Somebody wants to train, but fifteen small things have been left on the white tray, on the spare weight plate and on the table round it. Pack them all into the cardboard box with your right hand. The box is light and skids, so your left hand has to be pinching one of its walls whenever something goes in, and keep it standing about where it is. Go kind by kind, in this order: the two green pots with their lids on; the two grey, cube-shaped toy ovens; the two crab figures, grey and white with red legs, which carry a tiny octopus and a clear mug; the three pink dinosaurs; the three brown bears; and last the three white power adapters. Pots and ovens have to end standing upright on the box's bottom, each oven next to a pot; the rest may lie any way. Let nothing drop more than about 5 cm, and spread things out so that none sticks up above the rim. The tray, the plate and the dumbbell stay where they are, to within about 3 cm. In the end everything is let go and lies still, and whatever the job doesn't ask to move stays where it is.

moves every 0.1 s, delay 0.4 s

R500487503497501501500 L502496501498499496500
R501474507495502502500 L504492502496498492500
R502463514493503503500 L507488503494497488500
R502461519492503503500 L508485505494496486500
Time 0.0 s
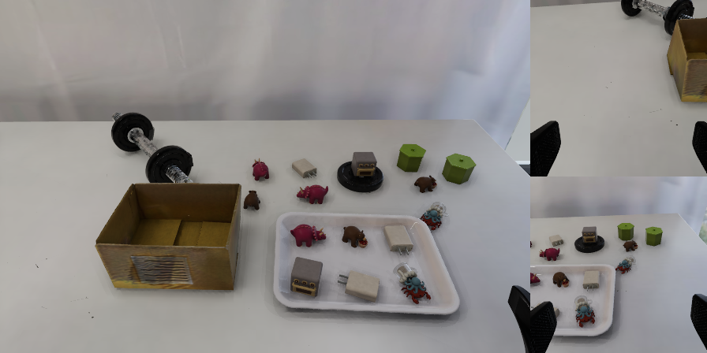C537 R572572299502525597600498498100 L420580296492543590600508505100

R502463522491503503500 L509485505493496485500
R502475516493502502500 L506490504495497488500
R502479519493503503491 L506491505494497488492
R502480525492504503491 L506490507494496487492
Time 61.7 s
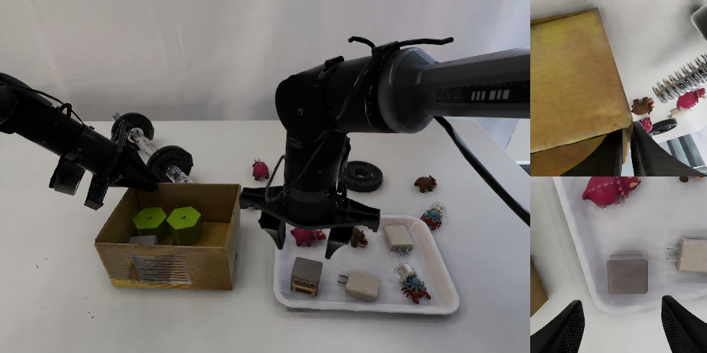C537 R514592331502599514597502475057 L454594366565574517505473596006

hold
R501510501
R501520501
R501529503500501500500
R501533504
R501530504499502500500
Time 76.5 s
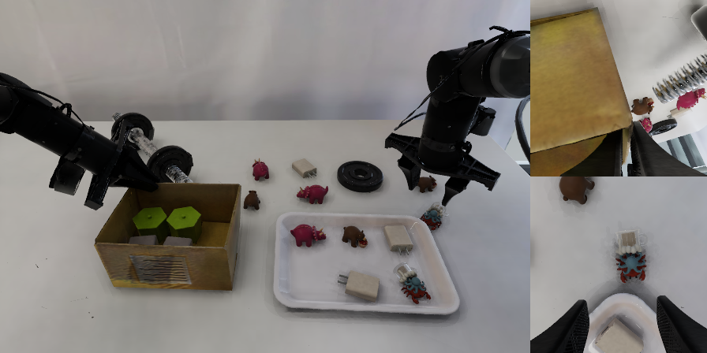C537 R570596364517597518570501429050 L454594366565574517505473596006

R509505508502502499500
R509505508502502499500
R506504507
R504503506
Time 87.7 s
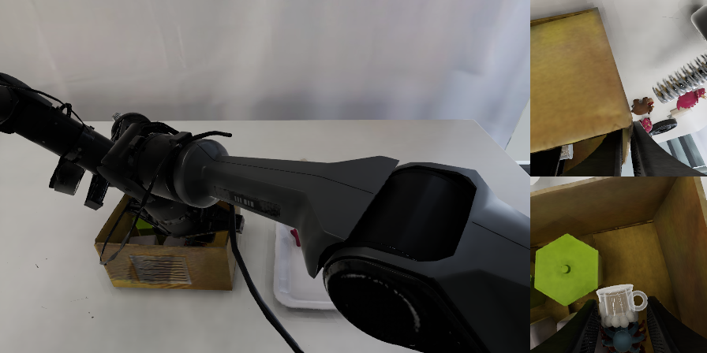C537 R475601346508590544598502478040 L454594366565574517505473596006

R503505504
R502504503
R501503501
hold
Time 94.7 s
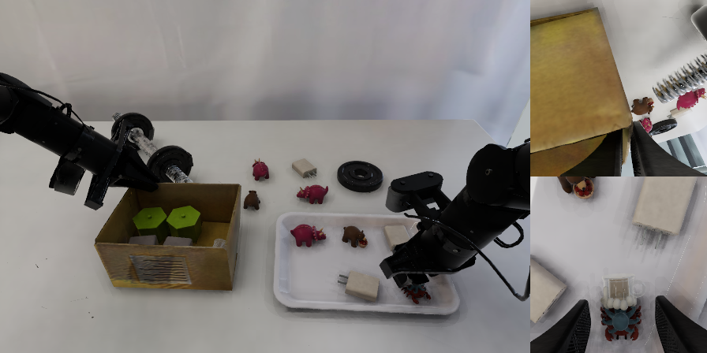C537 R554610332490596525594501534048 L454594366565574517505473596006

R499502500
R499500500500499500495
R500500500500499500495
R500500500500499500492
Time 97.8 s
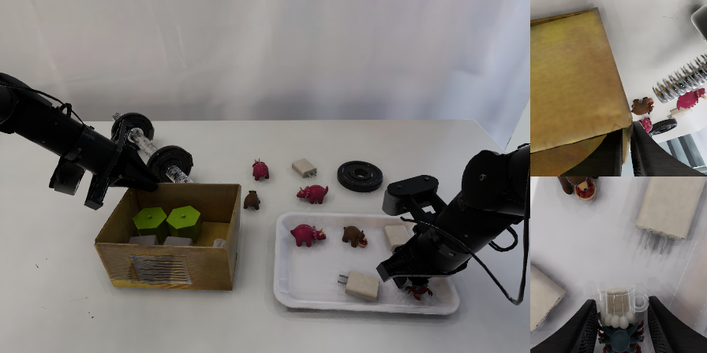C537 R554608333489596527594500535037 L454594366565574517505473596006

R457466507500506501500
R458479507500506500500
R460489507500506500500
R474497505499504499500
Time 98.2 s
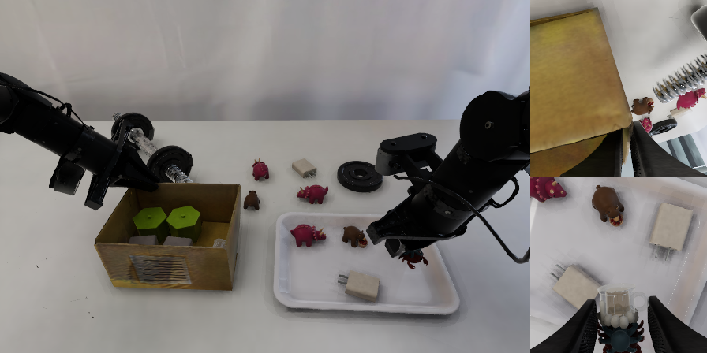C537 R546592334489595528594501533037 L454594366565574517505473596006

R473501506499504500500
R469503508499504500500
R462504510499504500500
R471504507499503499500
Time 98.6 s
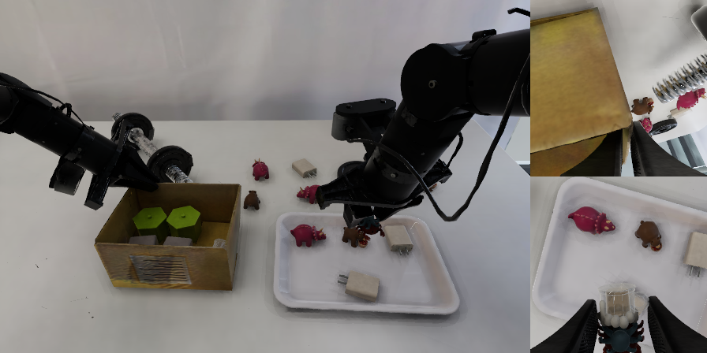C537 R532583336490595530596501528037 L454594366565574517505473596006

R471505507499503499500
R468505508500503499500
R462505510500504500500
R472505506500503500500
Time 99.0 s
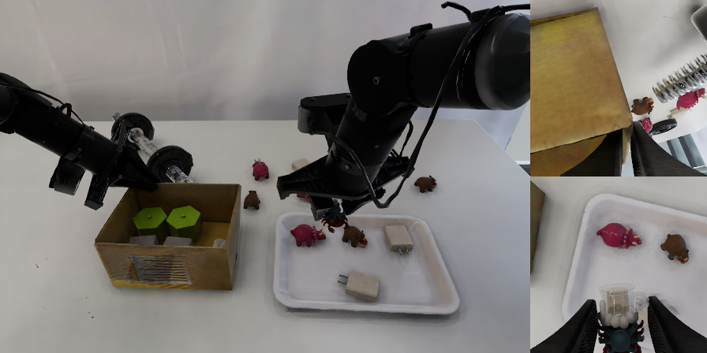C537 R521583339491595530597502524037 L454594366565574517505473596006

R471504506499503499500
R468504508499503499500
R462504510500504499500
R472505507500503499500
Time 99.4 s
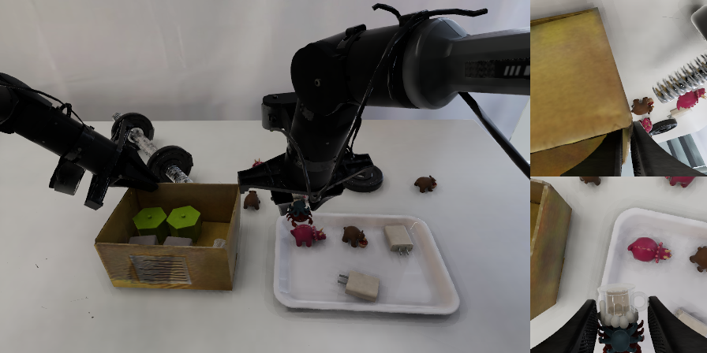C537 R508583342491595531598502521037 L454594366565574517505473596006

R472506506500503499500
R468506508499503499500
R463505510500504499500
R473505507500503499500
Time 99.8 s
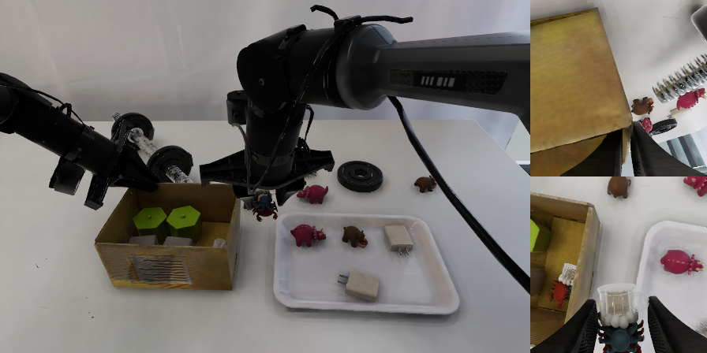C537 R498583344492594532598502519037 L454594366565574517505473596006

R473507506501503501500
R469508508503503503500
R462509511505504504500
R473509507504503503500
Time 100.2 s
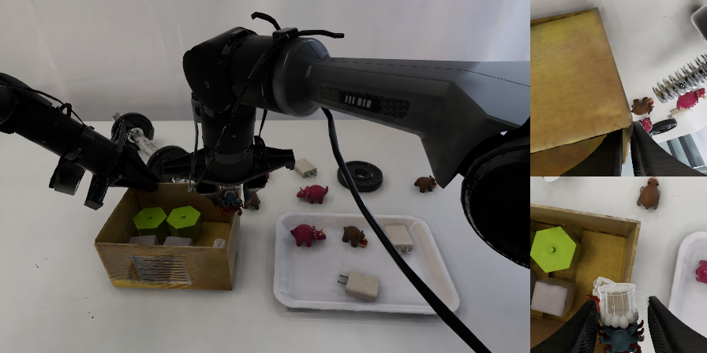C537 R486583347493594533599502516037 L454594366565574517505473596006

R487521504500502499500
R497530502497501497500
R501533504496500496500
R502531503497500496500
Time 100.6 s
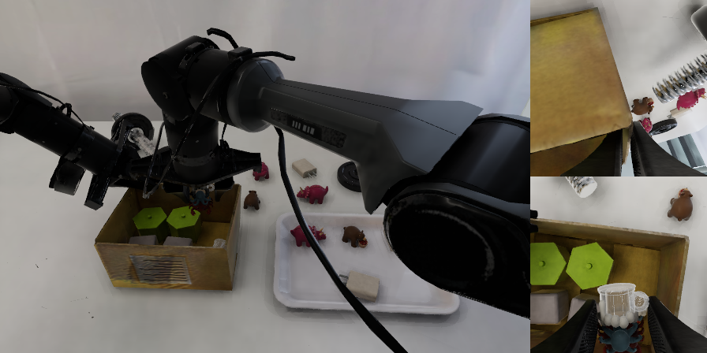C537 R474585349490592537599506512037 L454594366565574517505473596006

R501521503498500497500
R500517503
R500515503
R500515503
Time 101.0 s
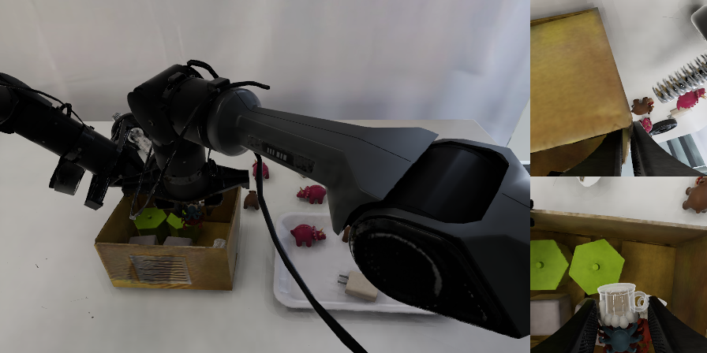C537 R473594349494594534599502512037 L454594366565574517505473596006

R500515503
R500516503
R500516502
R500516502
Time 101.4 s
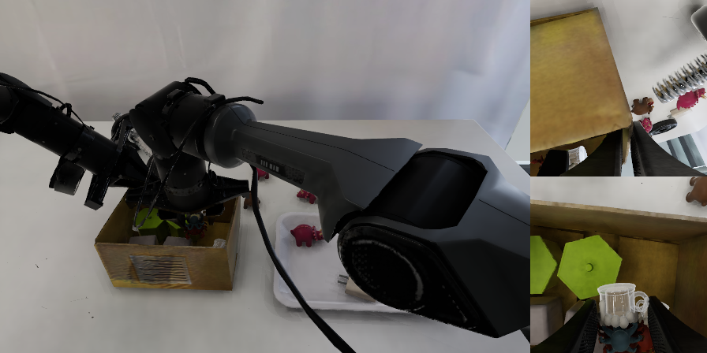C537 R473597349495594533599501512037 L454594366565574517505473596006

R501515502
R500512502500500499514
R500509502500500499509
R500508502
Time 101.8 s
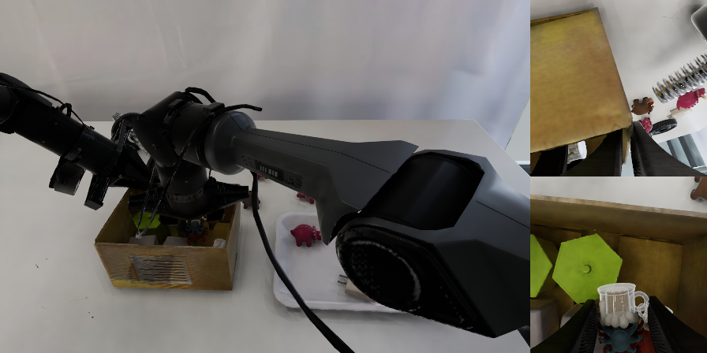C537 R473600349495594533599501512037 L454594366565574517505473596006

R500506502
R500506501
R501505501
R501505501
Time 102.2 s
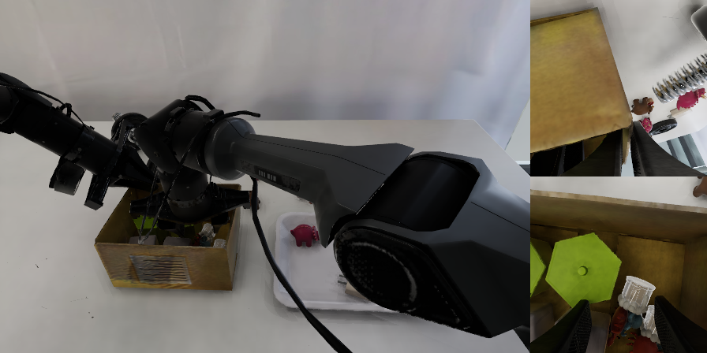C537 R473602350495594533599501512046 L454594366565574517505473596006

R501505501
R501504501
R501504501
R501504500
R501504500
R501504500
R501503500
R501503500
R501503499
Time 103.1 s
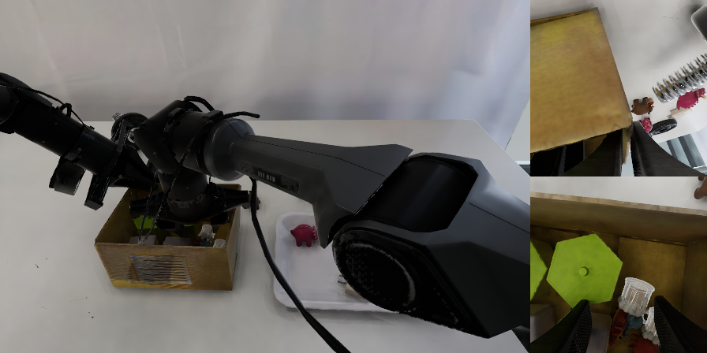C537 R473602350495594534599501512046 L454594366565574517505473596006

R501503499
R501503499
R501502500
R501502500
R500488499500500501500
R499474499
R498455499503497503500
R498437499506494506500
R498443499506495506500
R497455500505497506500
R498472499502499504500
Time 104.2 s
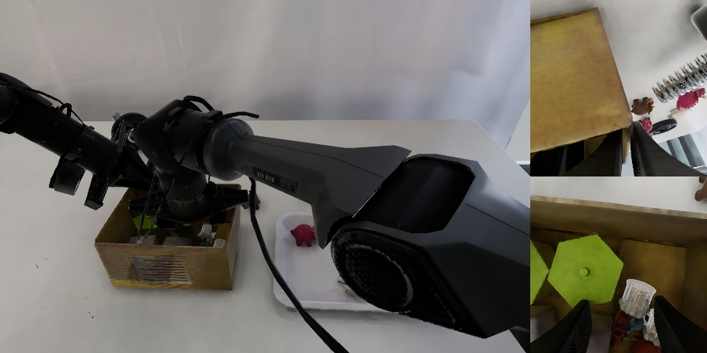C537 R473601350496594534599500512046 L454594366565574517505473596006

R499480499501499503500
R499480499501499503500
R499480499501499503500
R499482499
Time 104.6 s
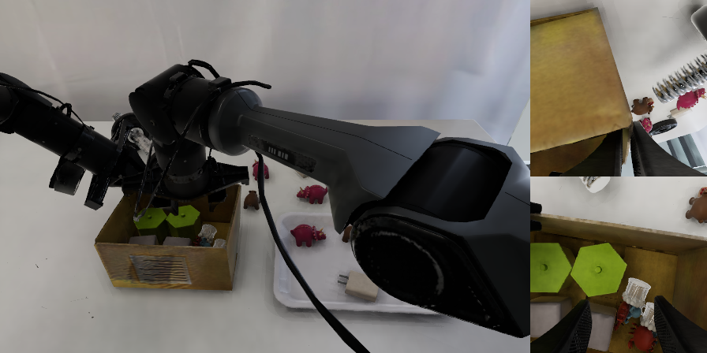C537 R473591350491592537599503516046 L454594366565574517505473596006

R498485499
R499491499
R500497500
hold
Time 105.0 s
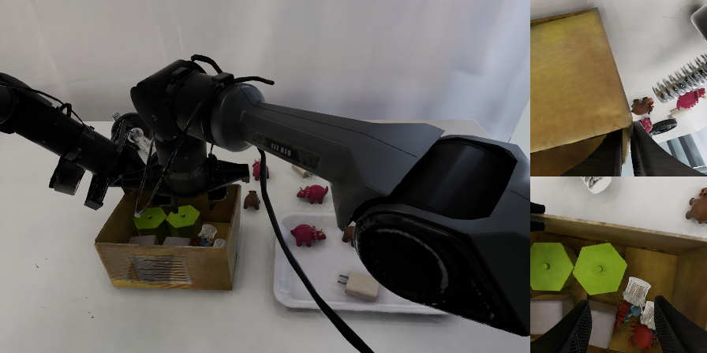C537 R473588350490592537599504517046 L454594366565574517505473596006

hold
hold
R512499501499493497500
R524497502497485494500
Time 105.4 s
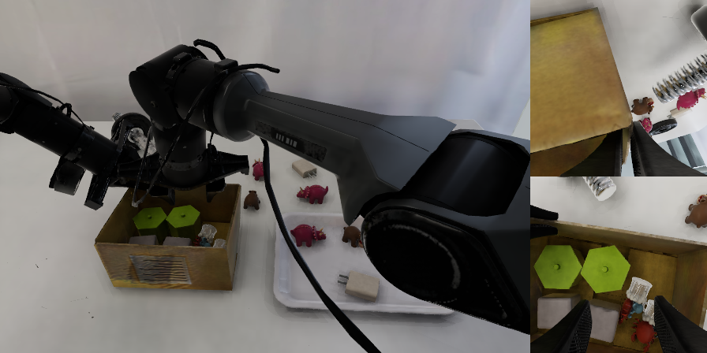C537 R472586350488592538598506517046 L454594366565574517505473596006

R532499503496479493500
R534502503496477493500
R532507501498476495500
R529509501499475497500
R526509503501474499500
R525508504501474500500
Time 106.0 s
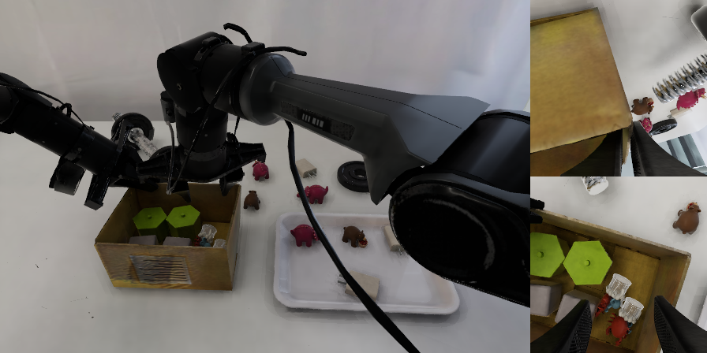C537 R481585351487594532594501535046 L454594366565574517505473596006

R525508504501474500500
R524508504501474500500
R524509504502474500500
R523509503502474500500
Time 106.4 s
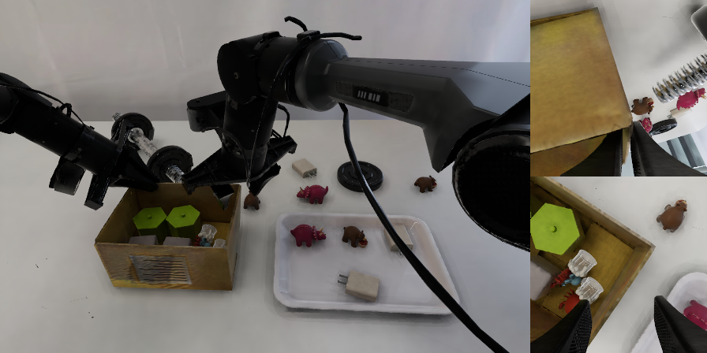C537 R492587351483595525580499560046 L454594366565574517505473596006

R523509503502475500500
R524509503501475499500
R525510503501475499504
R524511501500476499500
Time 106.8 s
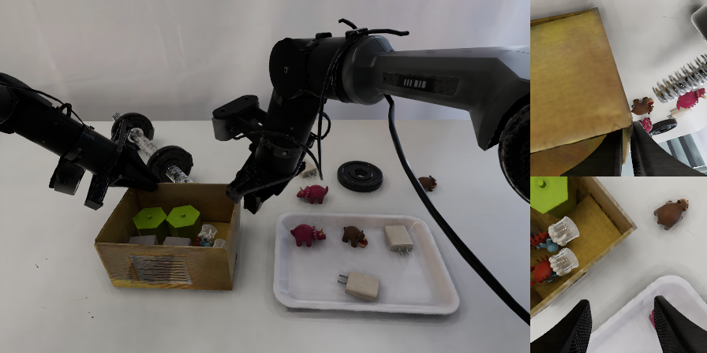C537 R501590352477595519559499580046 L454594366565574517505473596006

R517511498499483499500
R515511496498485499500
R513513495497487498500
R513513496497487498500
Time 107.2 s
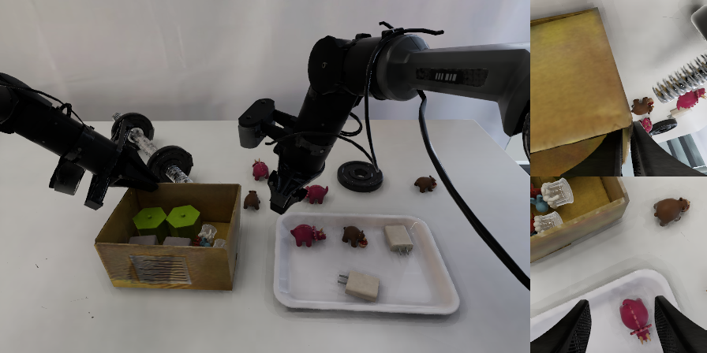C537 R508591354473595515538496592048 L454594366565574517505473596006

R512513496497489498500
R508511497497493499500
R507509497498494500500
R507508498498494500500
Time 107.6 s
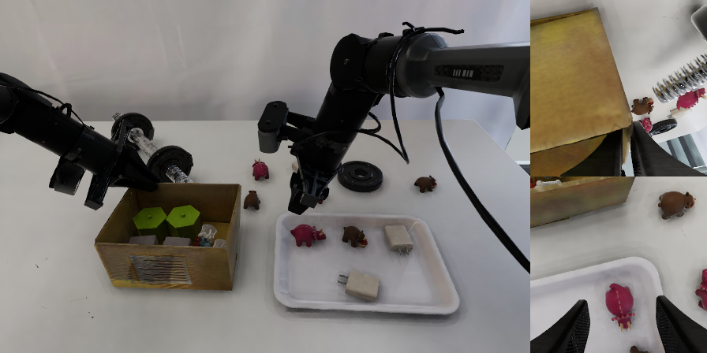C537 R513592355471595511521495598049 L454594366565574517505473596006

R508509498498493500500
R508510497497493499500
R505509497497495499500
R502507497498497500500
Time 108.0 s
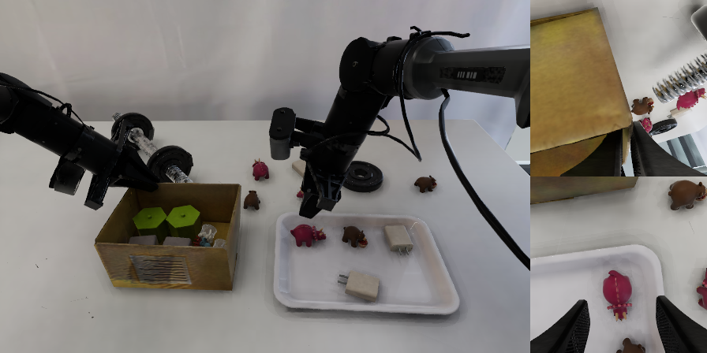C537 R516593355471595508512495599049 L454594366565574517505473596006

R500505498
R500505499
R500505498
R499505498
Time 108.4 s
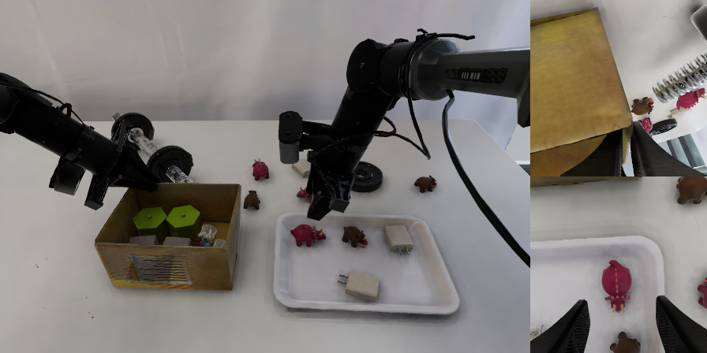C537 R519594354471596505505496600049 L454594366565574517505473596006

R499505498
R500505499
R500504499
R500502499
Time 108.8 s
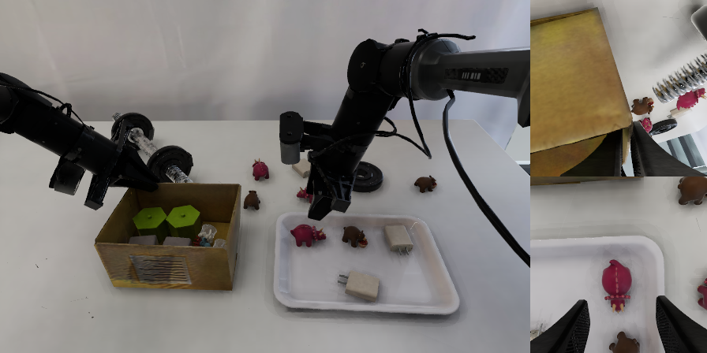C537 R519594354471596505504496600049 L454594366565574517505473596006

hold
hold
hold
R498510500499501499500
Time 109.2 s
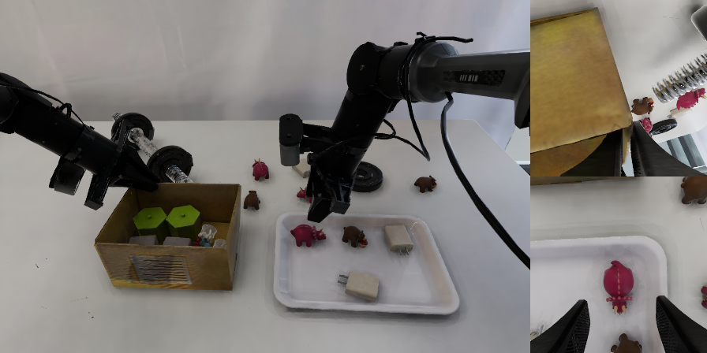C537 R519595354471596504504497600049 L454594366565574517505473596006

R497519500
R495528500
R493530501
R492525502500500500500
R493520502
R494516502
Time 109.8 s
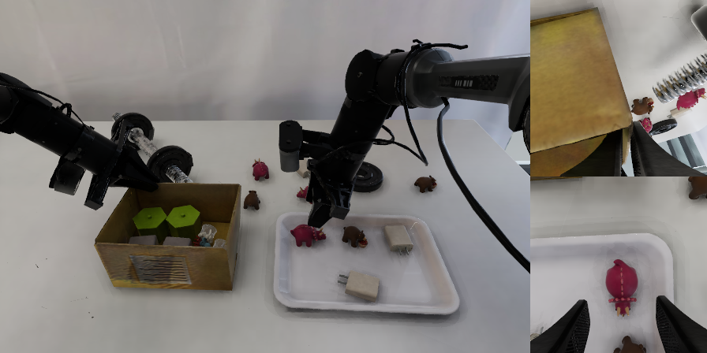C537 R519599353472596502505499600049 L454594366565574517505473596006

R494513502
R494511502
R495509502501499500500
R496505501
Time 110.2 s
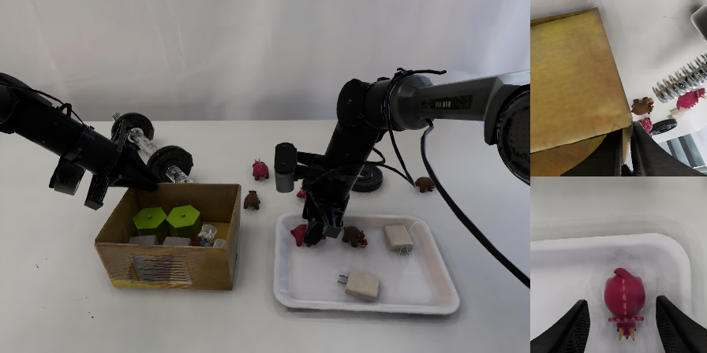C537 R518608353472596501506501600049 L454594366565574517505473596006

R497502501
R497500502501499500495
R497500502501499500495
R497500502501499500492
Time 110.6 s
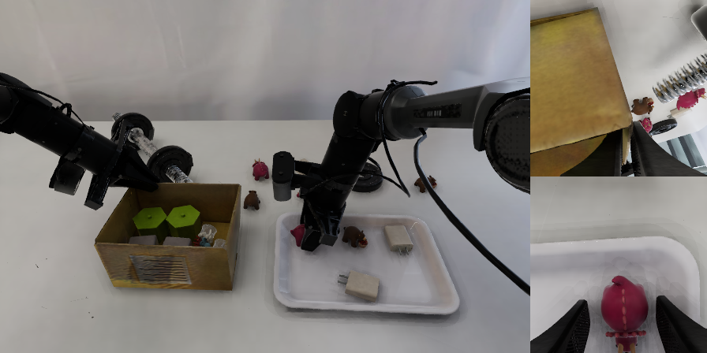C537 R517611353472596500506501600049 L454594366565574517505473596006

R497499502501500500492
R497498502501500500492
R498498503501500500492
R500498502501500500492
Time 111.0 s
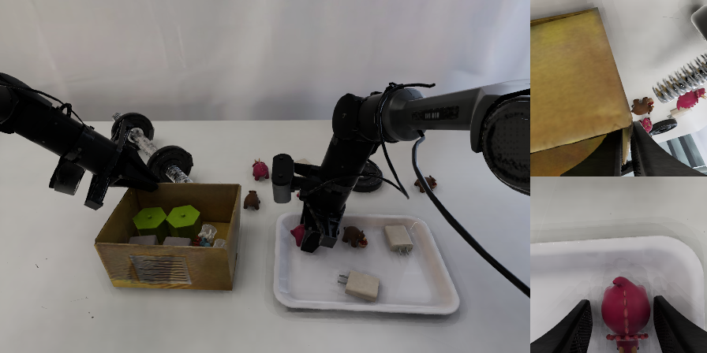C537 R517612353473596500505502600044 L454594366565574517505473596006

R500499501501500500492
R501500500500500500492
R501500500500500500495
R501500499500500500495
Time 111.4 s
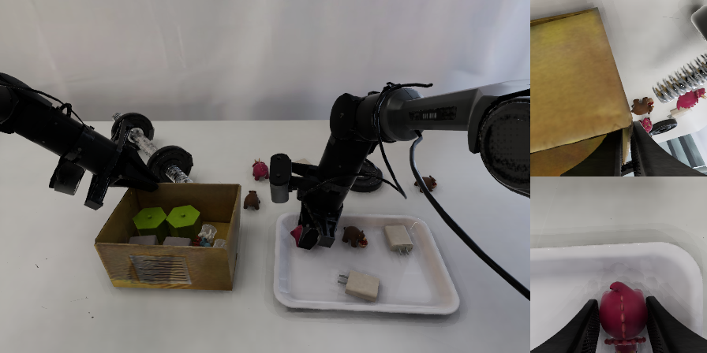C537 R516612353472596500505501600033 L454594366565574517505473596006

R501495499500500500506
R501491499
R501492499
R501492500
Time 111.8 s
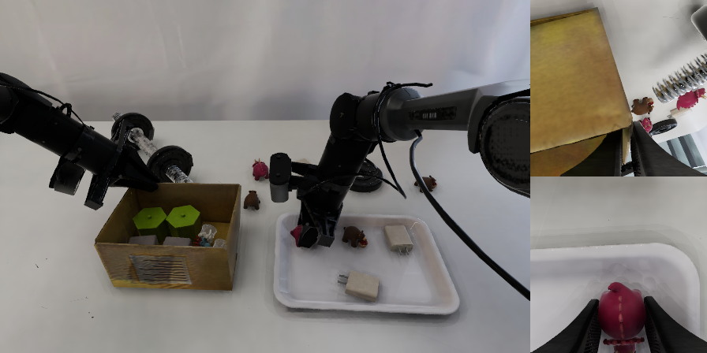C537 R516612354472596501505501600031 L454594366565574517505473596006

R501493500
R501494500
R501494500
R501494500
R501495500
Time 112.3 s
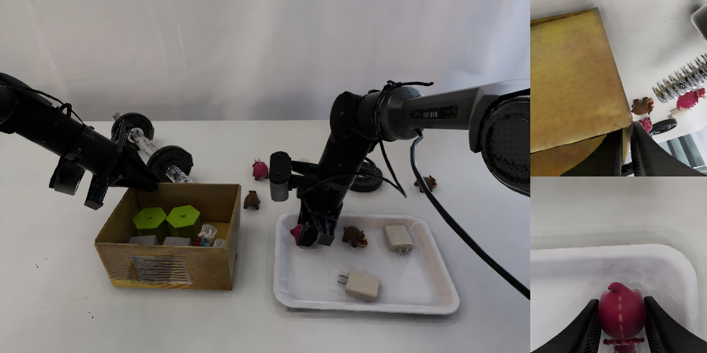C537 R516611354472596501505500600031 L454594366565574517505473596006

R501497499
hold
hold
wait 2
R502488500
